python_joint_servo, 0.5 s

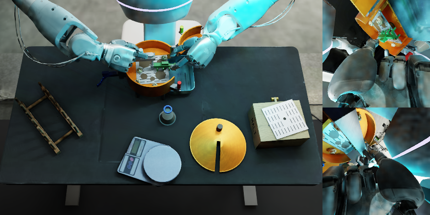R joints 83 -64 -6 113 -80 18 20, 290 -52 209, -51 50 -70, -74 -67 6, 12, tips -42 -86 195, -41 -107 196, -24 -78 97, -3 -79 92, 16 -86 82. L joints 94 -64 -48 125 -72 -43 0, 290 64 147, -4 -79 -61, 100 -3 -2, 33, tips -46 77 195, -45 121 195, -24 80 99, -4 81 93, 15 86 83. Camera 988 7 1223, -43 1 -91, 2 100 0
right.servo_j([1.453, -1.109, -0.107, 1.966, -1.391, 0.306, 0.354])
right.gripper.move(0.012)
right.move_thumb(-0.042, -0.086, 0.195)
right.move_index(-0.041, -0.107, 0.196)
right.move_middle(-0.024, -0.078, 0.097)
right.move_ring(-0.003, -0.079, 0.092)
right.move_little(0.016, -0.086, 0.082)
left.servo_j([1.640, -1.125, -0.841, 2.174, -1.255, -0.743, 0.007])
left.gripper.move(0.033)
left.move_thumb(-0.046, 0.077, 0.195)
left.move_index(-0.045, 0.121, 0.195)
left.move_middle(-0.024, 0.080, 0.099)
left.move_ring(-0.004, 0.081, 0.093)
left.move_little(0.015, 0.086, 0.083)

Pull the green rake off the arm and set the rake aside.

right.gripper.move(0.007)
left.servo_j([1.505, -1.000, -0.766, 2.132, -1.325, -0.848, -0.123])
left.gripper.move(0.000)
left.move_thumb(-0.040, 0.089, 0.190)
left.move_index(-0.040, 0.106, 0.190)
